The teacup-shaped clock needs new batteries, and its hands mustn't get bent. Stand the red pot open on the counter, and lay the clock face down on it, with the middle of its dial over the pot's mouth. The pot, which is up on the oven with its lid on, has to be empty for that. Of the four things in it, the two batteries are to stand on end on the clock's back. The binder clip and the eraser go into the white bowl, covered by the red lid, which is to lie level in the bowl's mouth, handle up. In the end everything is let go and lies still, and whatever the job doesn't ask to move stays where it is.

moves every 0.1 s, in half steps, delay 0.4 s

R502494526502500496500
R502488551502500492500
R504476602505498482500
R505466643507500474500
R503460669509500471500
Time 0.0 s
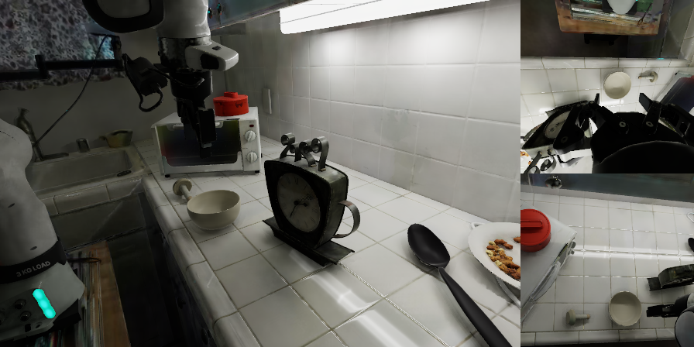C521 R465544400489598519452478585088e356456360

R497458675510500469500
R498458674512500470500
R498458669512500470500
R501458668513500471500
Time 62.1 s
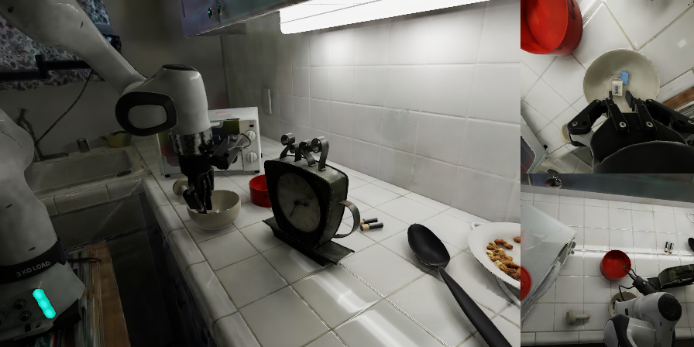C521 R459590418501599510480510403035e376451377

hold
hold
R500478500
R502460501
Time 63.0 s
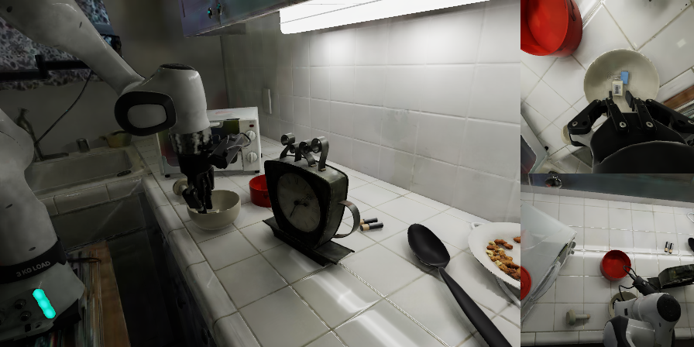C521 R460588418502600510479510403035e373451375

R446396635494546506517
R444406647494550506515
R444410652494552508505
R442412655497554510500
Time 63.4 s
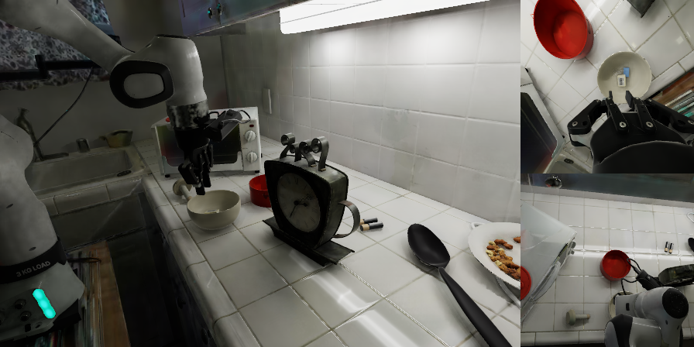C521 R458571426503599510469511406037e364452372

R443412658496556512500
R445414663498556512500
R446418666497556514500
R446420669498556517500
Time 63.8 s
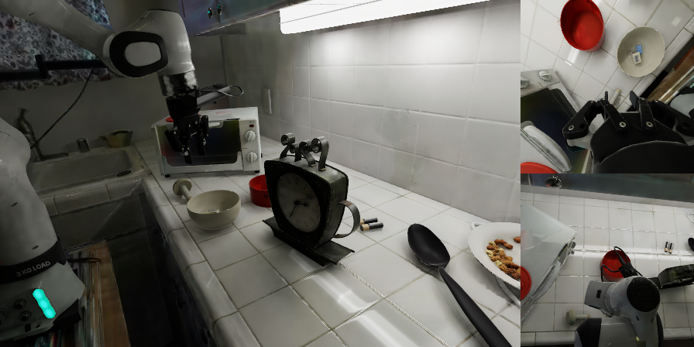C521 R451558447506600507445509417052e360453372

R448422670498556517500
R450422670496556516500
R454420668494554515500
R457422665492554514500
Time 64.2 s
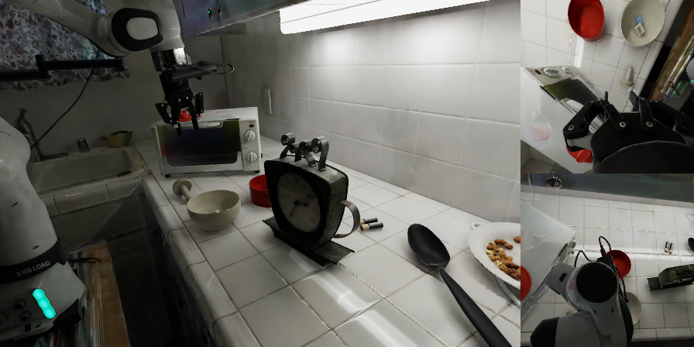C521 R443545469508600505424509436052e362452378

R458424664494552515500
R470462633494542515500
R479498602494530515500
R489526562494518515500
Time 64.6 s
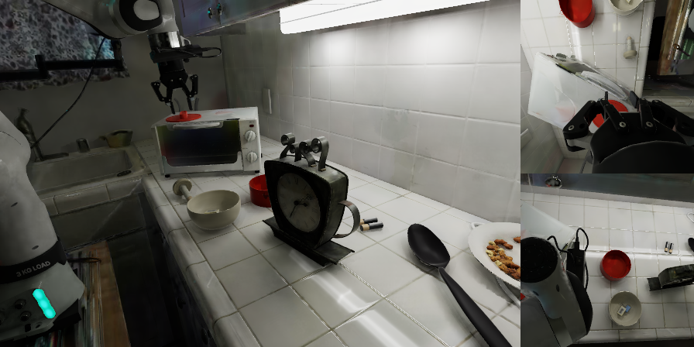C521 R435533493506600503408507461052e371452386

R491540534495508513500
R491526518495502509500
R491510513497500505500
R489496512
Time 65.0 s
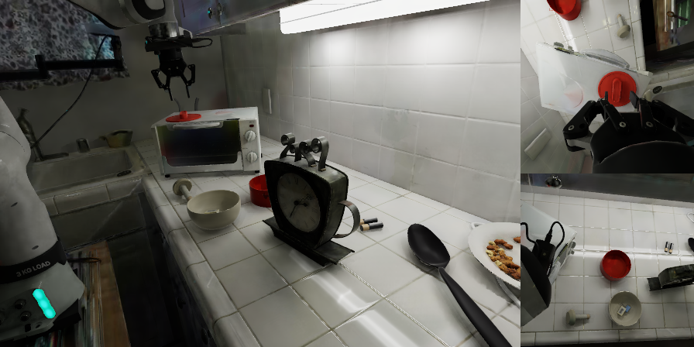C521 R432530509504600502402505479052e381453394

R488492514
R489492512
R490494510
R494496508
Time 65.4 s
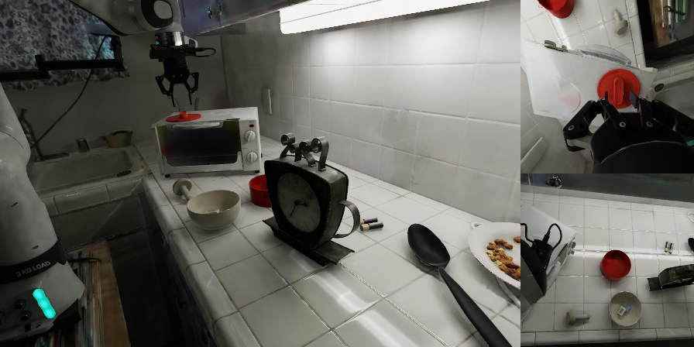C521 R432534509502600500402502481052e386454397

R495498504
hold
hold
R502500496
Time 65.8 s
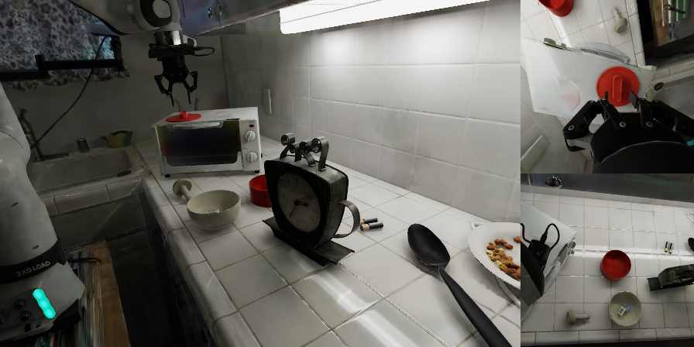C521 R431533511502600501402502481052e386454397

hold
hold
hold
hold
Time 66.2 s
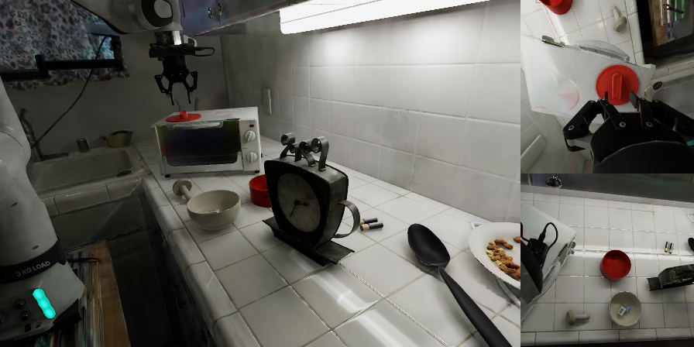C521 R431533511500600500402500481052e387454398

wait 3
R499514497
R499526497
R497546496
R496564498
R499560502
R500550504
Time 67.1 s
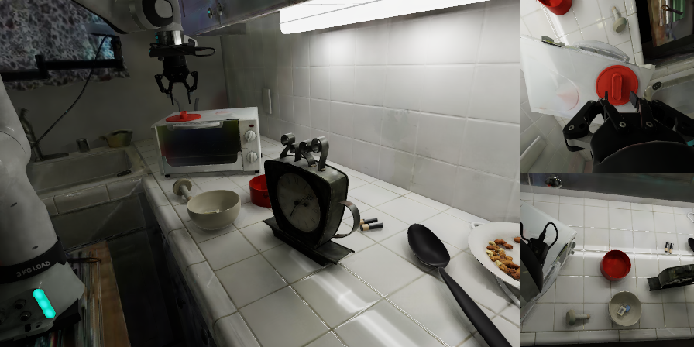C521 R431533511500600500402500480052e387454398

R501534507
R501520507
R501514507505500498500
R499512506505500498500
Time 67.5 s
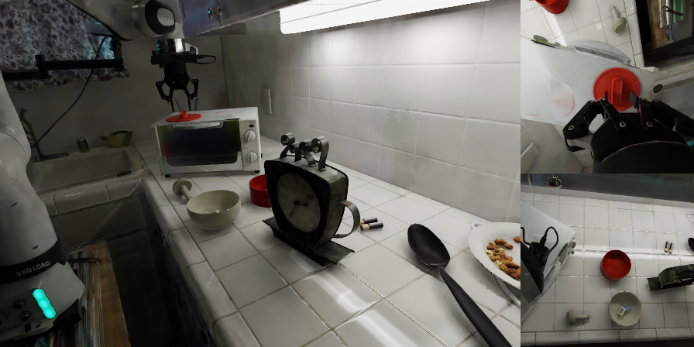C521 R430540510499600498402498480052e388455399

R499512506505500498460
R499512506505500498460
R500510504504500497460
R499506502503500499461
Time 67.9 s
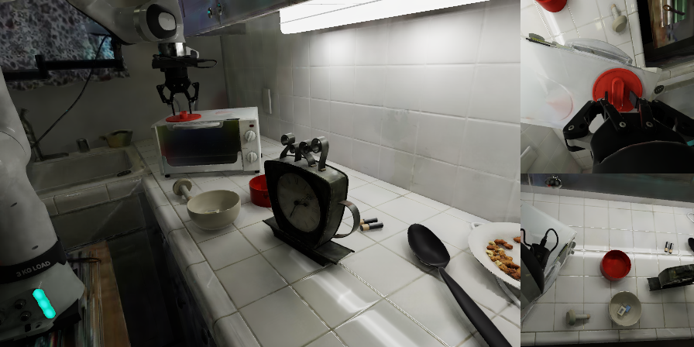C521 R430542510499600498402498480052e389455399

R498502499501500498471
R497502496500500500476
R497502496500500500476
R497502496500500500476
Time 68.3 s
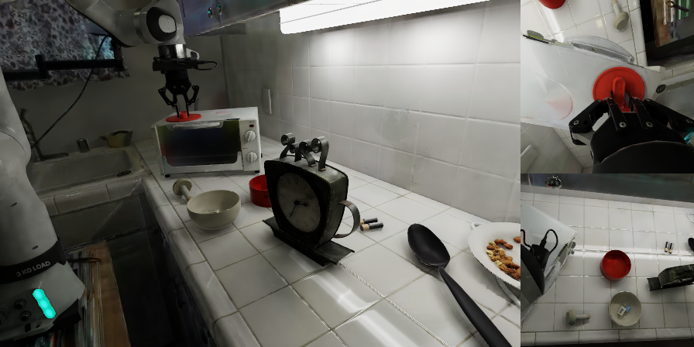C521 R431543511500600500402499480025e389455399

R497502496
R497502496
R497502496
R497502496
R497502496
R497502496
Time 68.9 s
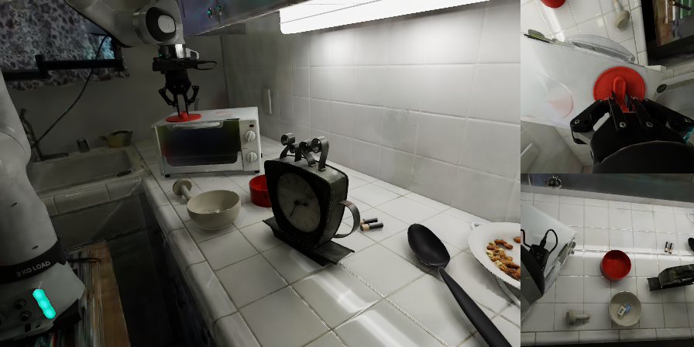C521 R431543511500600500402500480024e388455399

R499502497
R499486497
R499468497
R498434499
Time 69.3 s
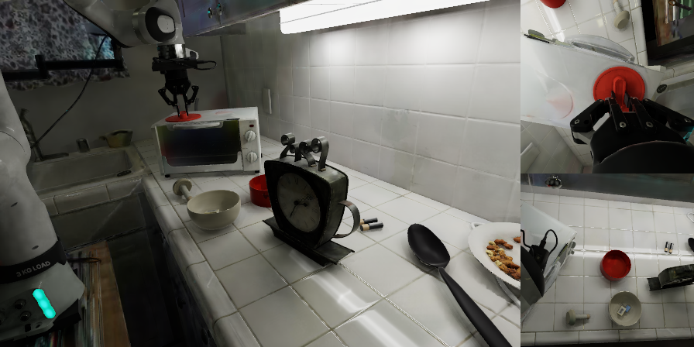C521 R431543511500600500402500480024e388455399

R501400498
R508388484501512498490
R518388471503522499490
R536432428504552497490
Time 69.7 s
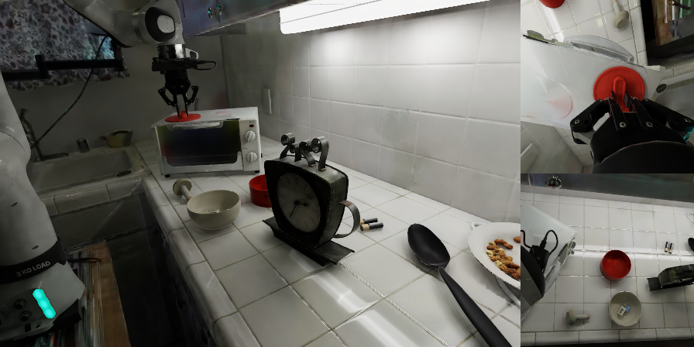C521 R430542511500600500402500480024e387454398

R550472393505576496490
R561508360506596492490
R568528343508606489490
R567538341510610485490
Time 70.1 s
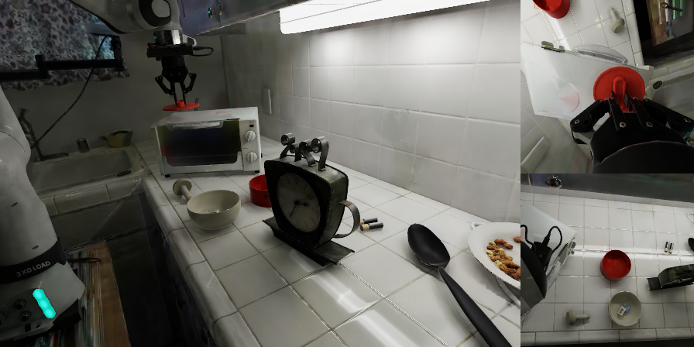C521 R432530508501600502401501490024e382453395

R563542339510610485490
R560546341510610485490
R558548345511608483490
R558552349511606483490
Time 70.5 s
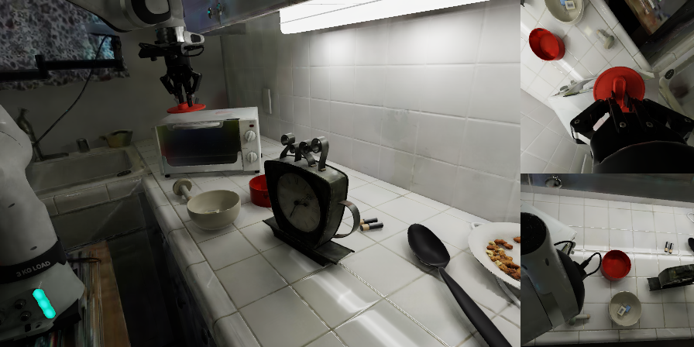C521 R442535487503600503408502538024e371452387

R556554353508604484490
R555558355508602484490
R555562359508600484490e444518511
R553566363508598484490e459516521
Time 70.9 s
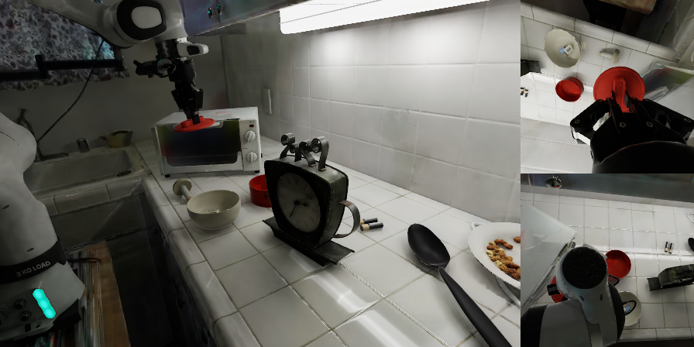C521 R451544464510599504442502581024e357453382

R551570366508596486490
R554572365508596486490
R555572366508596486490
R546560400504576488490
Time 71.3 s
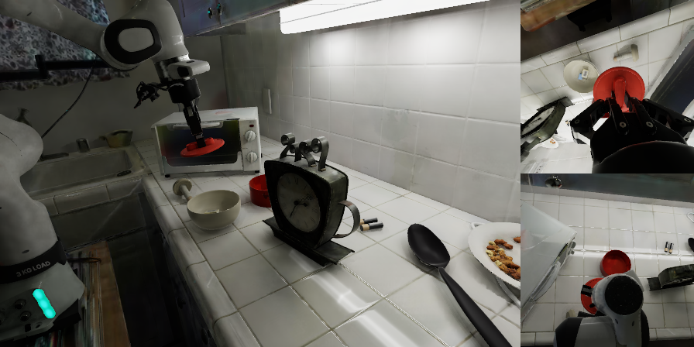C521 R459556441517599502490500600024e349456382

R536550433503554490490
R526530477501530494490
R520518504499514497490
R517506518
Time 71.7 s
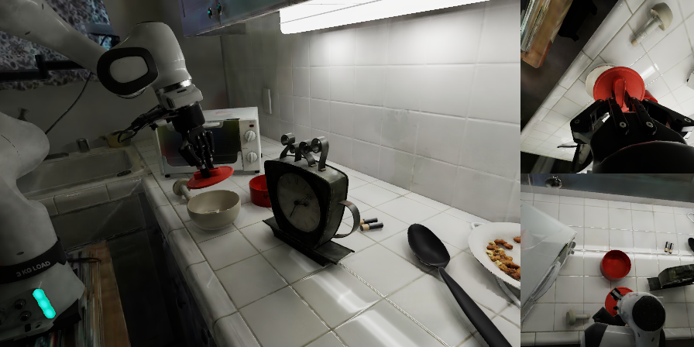C521 R465569419522598497538495593024e348456386

R518498521
R518494521
R519492519
R519492519
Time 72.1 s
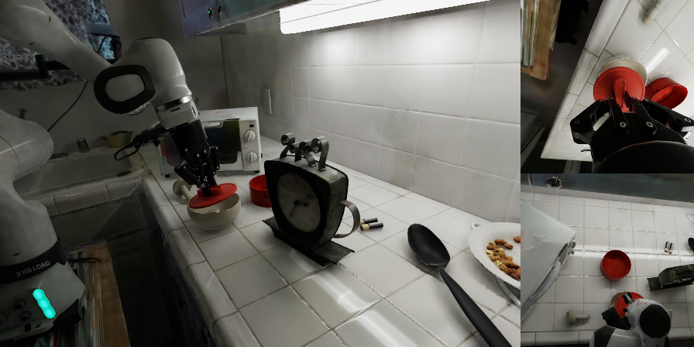C521 R466574413523597495549493587024e350456389

R519492519
R517492518
R514492516
R510496510
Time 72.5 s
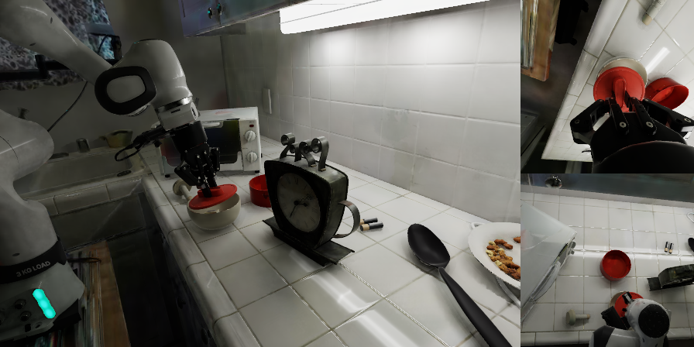C521 R466574413523597494550493587024e351456390

R505498503
hold
R496500495
R495500497
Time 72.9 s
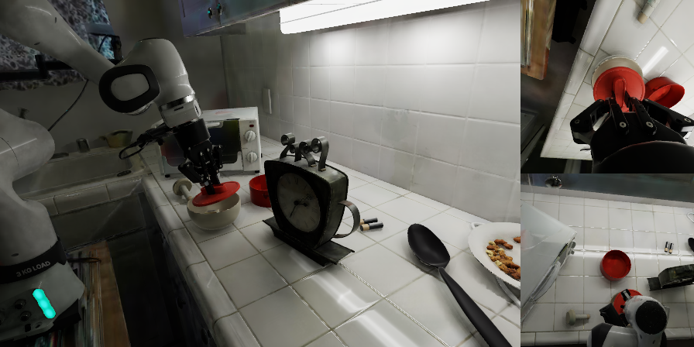C521 R469573416524597494549493587024e352456391

R495498497
R495498497
R495498497
R495498497
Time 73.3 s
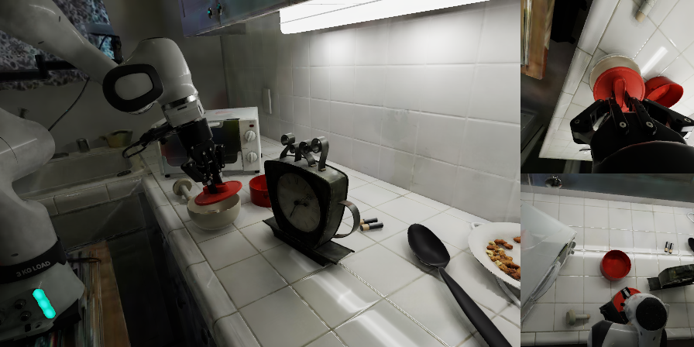C521 R469574416523597494549493587024e353455391

R496498498
R496496498
R498496499
R498496499
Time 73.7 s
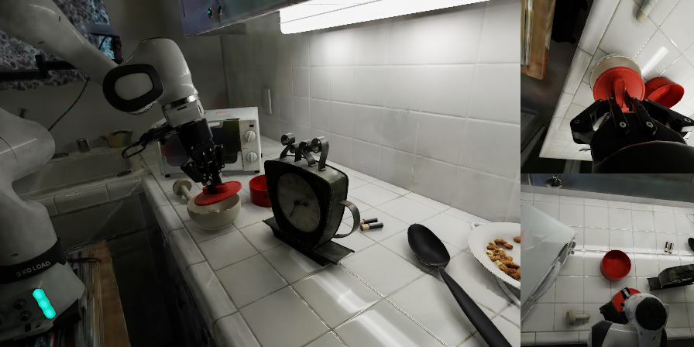C521 R469574416523597494549494587024e353455391

hold
hold
hold
hold
hold
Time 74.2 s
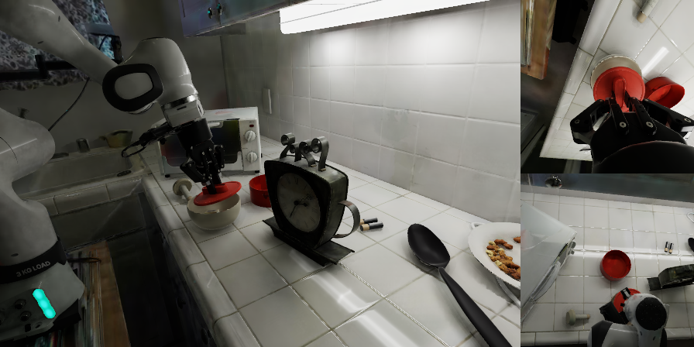C521 R469573416523597494549494587024e353455391

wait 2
R498506499
R498512499
R496520500
R493528501
R491530504
R489532508503500499490
R489530512504500502490
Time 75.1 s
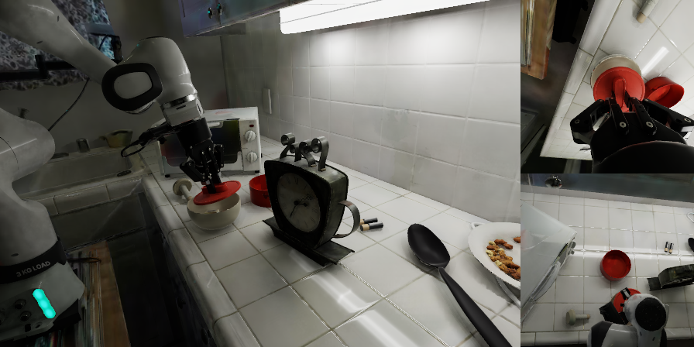C521 R468574416523597493549494587024e353455391

R491530513506500506490
R495528513507500513490
R498526512510500519490
R501524512511500526490
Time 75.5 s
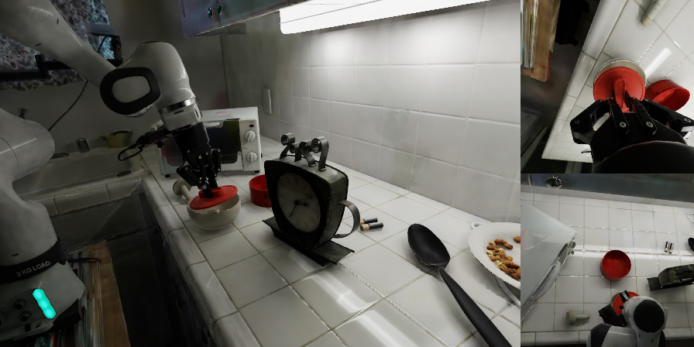C521 R466576415521598493550496587024e353455391

R504520514513498532490
R511516517513496532490
R516516517514496530490
R517514516512496520490
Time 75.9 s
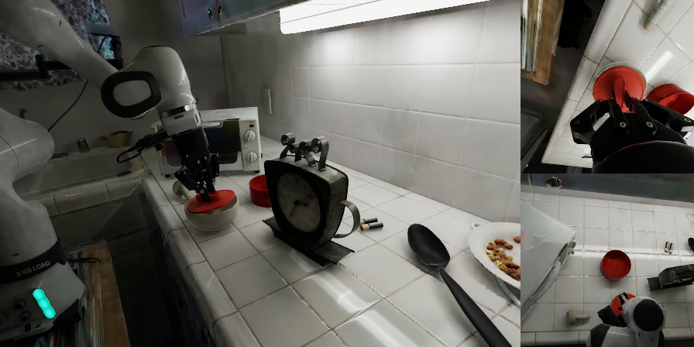C521 R464579415516599493551498586024e356454390

R515512515510496515490
R513510514509496509490
R511506513508496506490
R510504510507496504490
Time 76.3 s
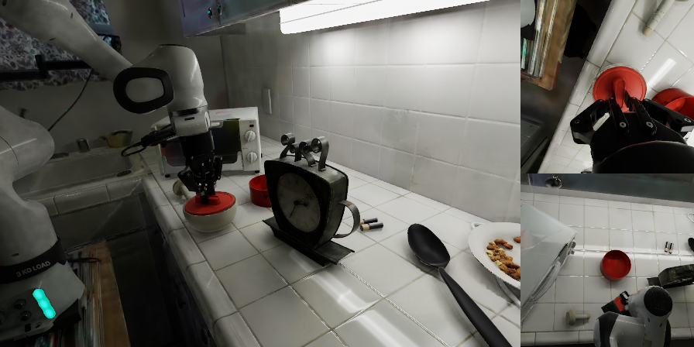C521 R464580415504600496551502586024e363453389

R510504510507496504490
R510504507505498503490
R506504506
R504504505
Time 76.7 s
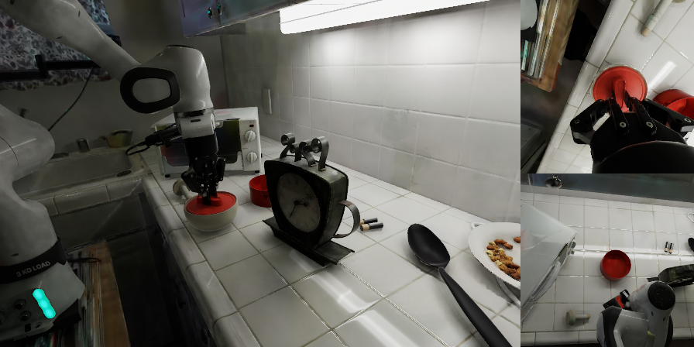C521 R464581416501600497551502586024e366452389

hold
hold
hold
hold
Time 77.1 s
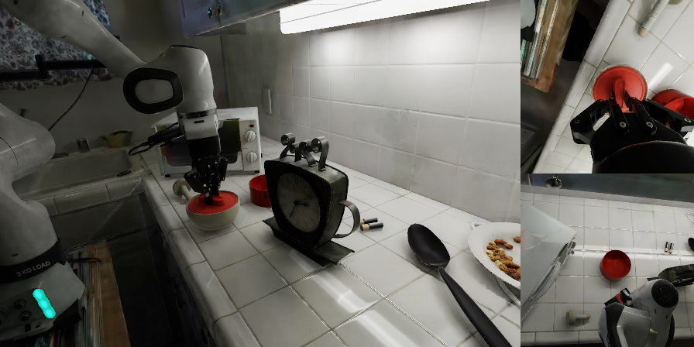C521 R466581416500600500550500586024e368452389

R498502499
R498504499
R498510499
R499516497
R499518497
R499518497
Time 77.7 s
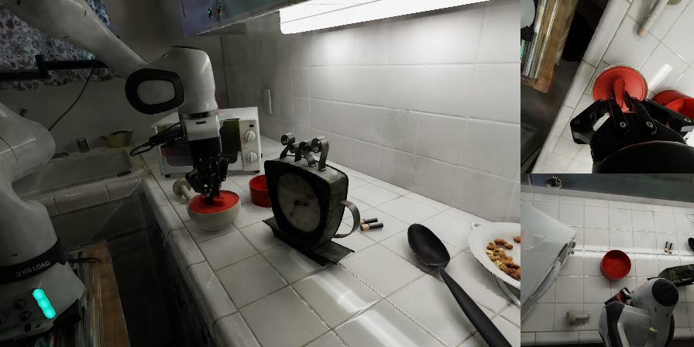C521 R466582417500600500550500587024e369452389

R501516498
R501514498
R501514498
R501514498
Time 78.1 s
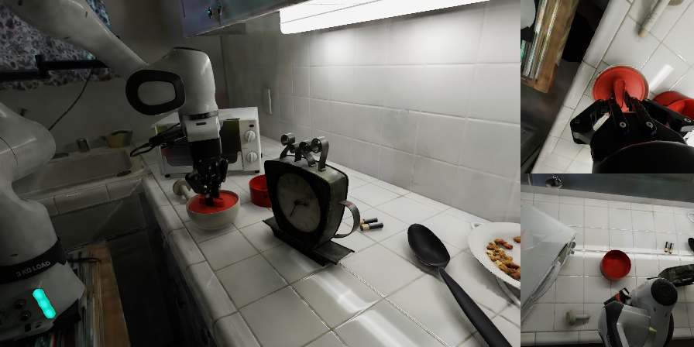C521 R465582417499600500550501587024e369452389

R502514496
R502514496
R499510497501500498518
R499506497500502500518
R499504497500502500518
R497498496500500500510
R497496496
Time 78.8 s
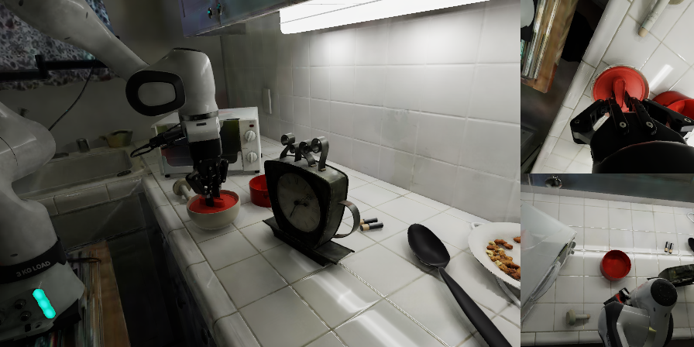C521 R466582417500600500550500587024e370452389

R497496496
R497496496
R497496496
R497496496
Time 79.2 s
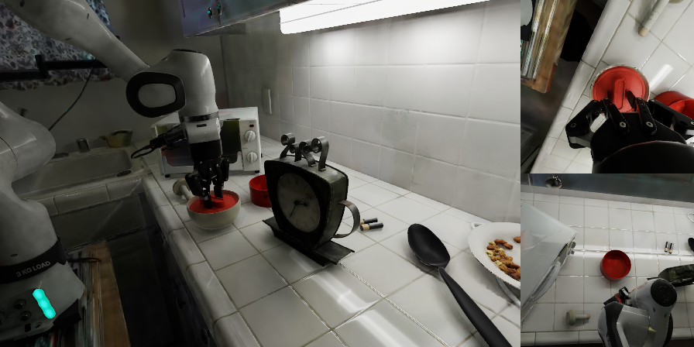C521 R466583417500600500550500587043e370452389

R497496496
R497496496
R497496496
R497496496
R497496496
R497496496
R498496499
R497496501
R499496502
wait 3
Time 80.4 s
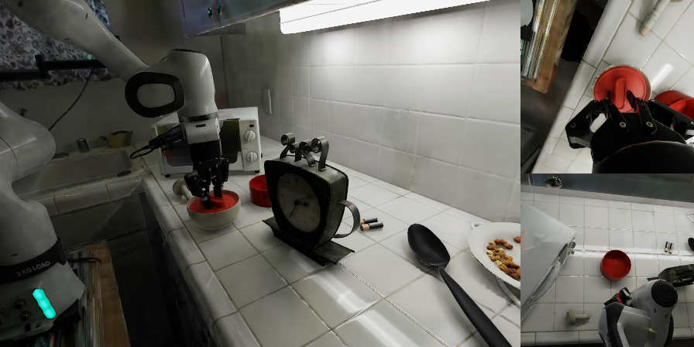C521 R465583417500600500550500587042e370452389

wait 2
R500484500
R500468500
R516436495492506494500
R536408492486510484500
R575388479470522466540
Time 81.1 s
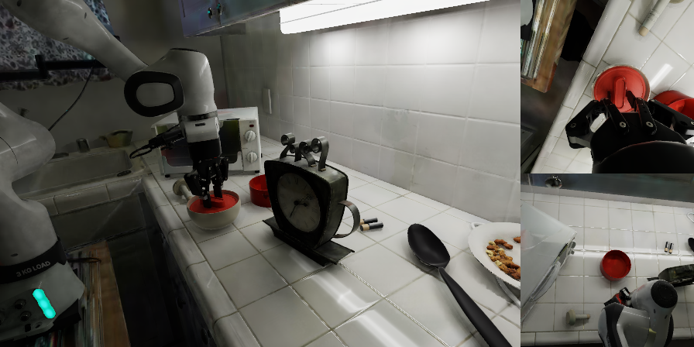C521 R465582417500600500550500587042e368452389

R604380462457532452540
R622380454447538442540
R630382452444542439533
R633386455446542440524
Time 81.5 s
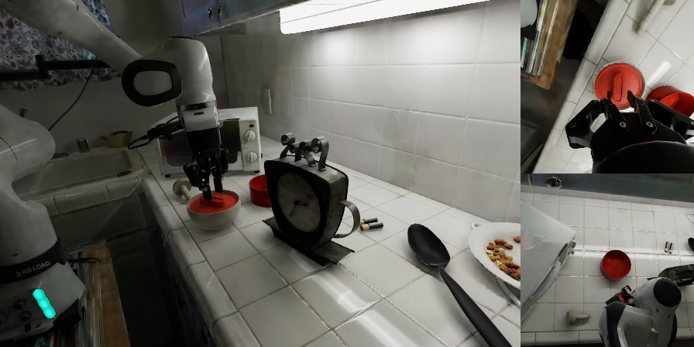C521 R469573416506600496552500586045e363453391

R634390461449540439514
R611412471458532451505
R587432481469526461500
R556458493482516474500
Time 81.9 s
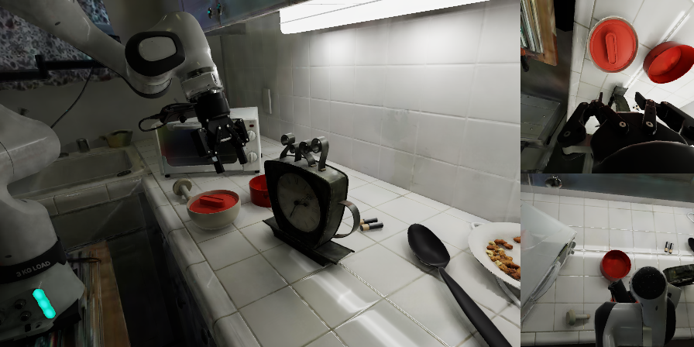C521 R486555408531589467567504574083e358456400

R537474504490510485500e524502515
R522484510496504491500e519498503
R518490512498502495500
R518496514
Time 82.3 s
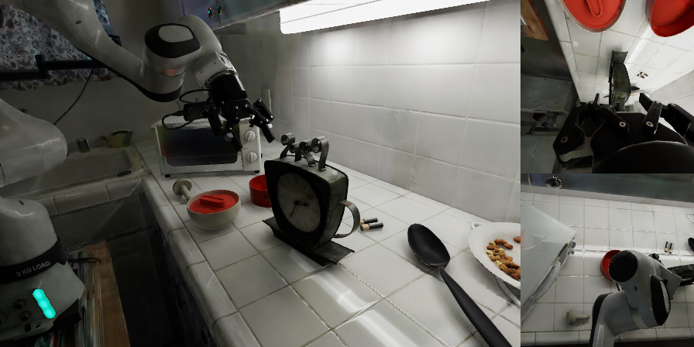C521 R499544402542573447577502564088e360459410

R515496515
R515500515
R512504511
R508506506
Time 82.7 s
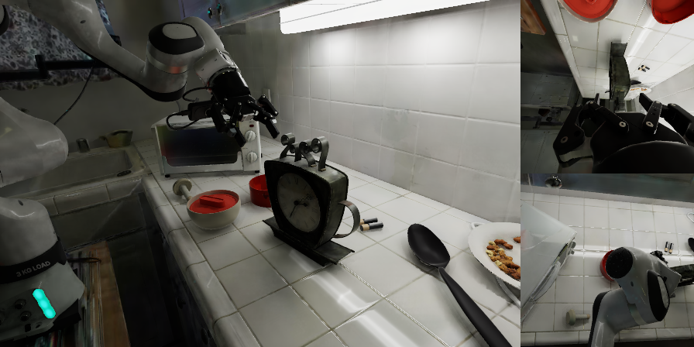C521 R500542402543571444578502563088e361460412

R505506503
R502504501
hold
hold
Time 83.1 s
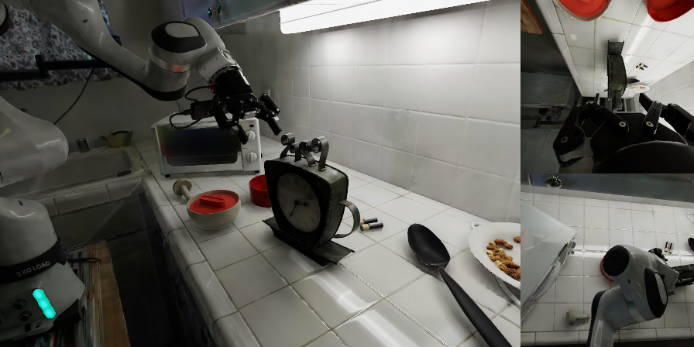C521 R502542403544570444578500562088e363459412

hold
hold
hold
hold
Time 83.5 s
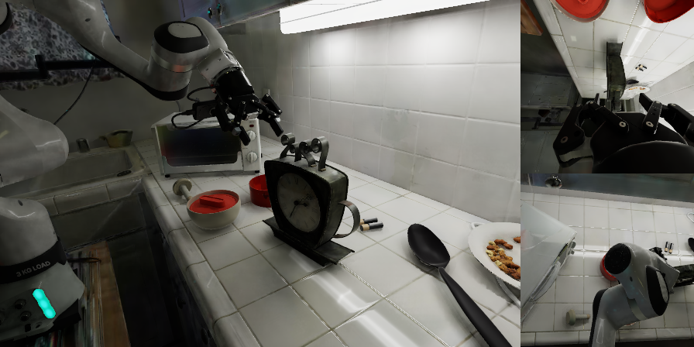C521 R502543403544571445578500562088e364459411

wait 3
R503508490
R508518484
R521540468500502500500
R533562454
R542576450
R549584451507500499500
R538570466507498499500
R531554480509498500500
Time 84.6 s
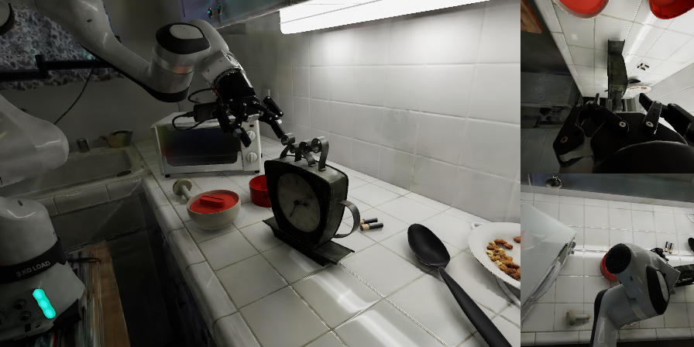C521 R503545400543569442579502561088e367459412

R520534497508496498500
R515520506508496498500
R510512510506496497500
R510510510505496498500
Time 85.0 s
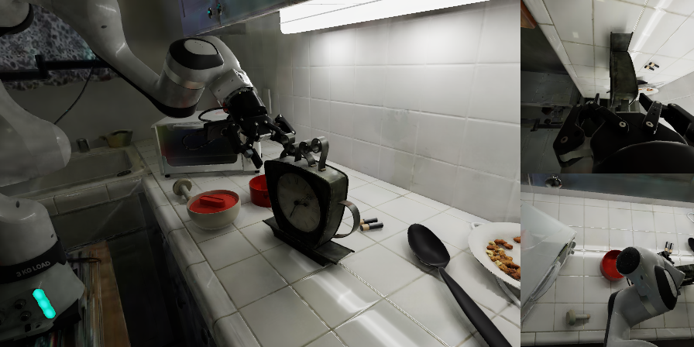C521 R508554392541569441580503560088e375458412

R510510507505496498460
R511510506505496498460
R510508503505498498460
R506508501504498500460
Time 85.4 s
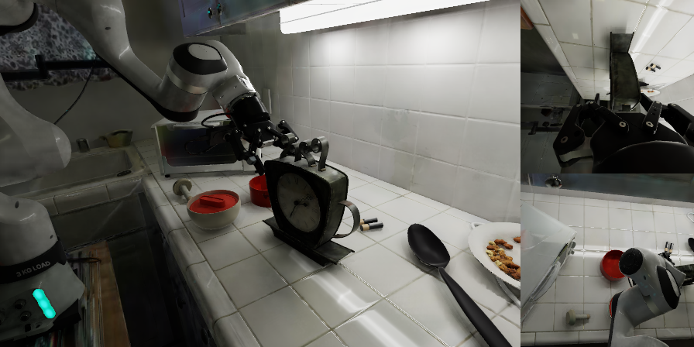C521 R509556392541570441580503560088e378458411

R502506501503500499460
R499504502502500501460
R499504502500500500460
R499504502500500500460
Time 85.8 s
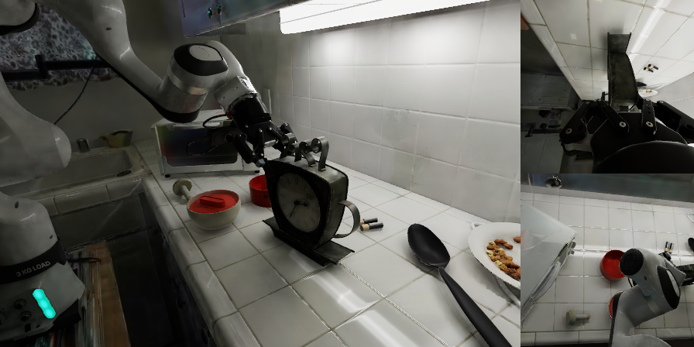C521 R510556392543570443579501561055e378458411

R499504502500500500460
R499504502
R497504501
R497504501
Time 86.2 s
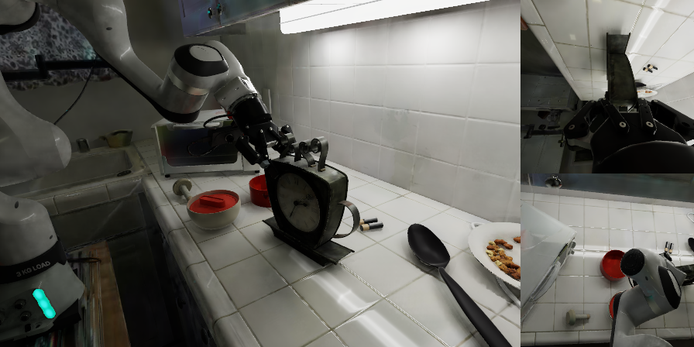C521 R511556392543570443579501561051e379458410

R497504501
R497504501
R497504501
R497504501
R497504501
R503498495505500503490
R508492489510500507490
R518482475519500515490
R526472464527500521490
R533466454533500527490
R538464450536498530490
R536464454536498530490
R534464457533496531490
R526448468529496527490
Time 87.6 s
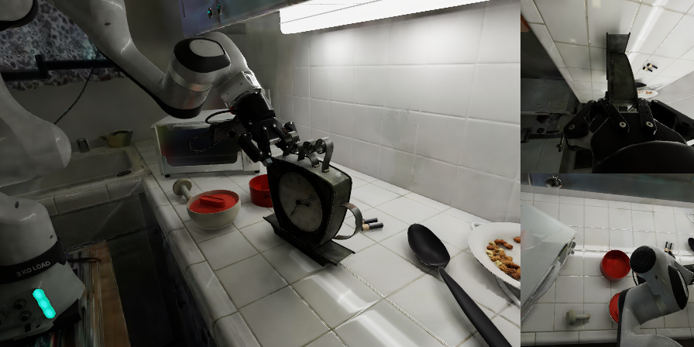C521 R513554389539577449580499560051e381456405

R519430476522496523490
R512406490517494518490
R508384502512492511490
R504386518518484505490
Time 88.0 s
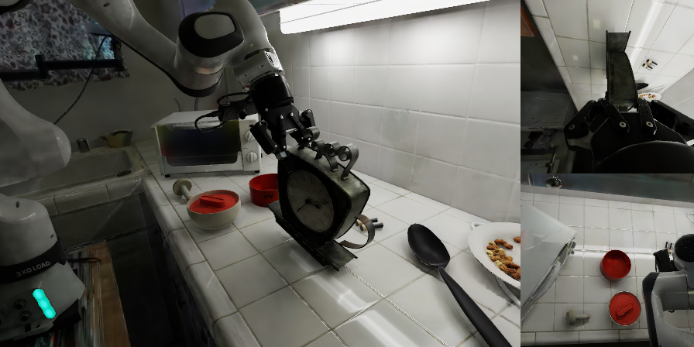C521 R519549381530588463580498560051e386453395

R500396530522478501490
R492424541534470496490
R486444552541464490490
R485458558548458487490
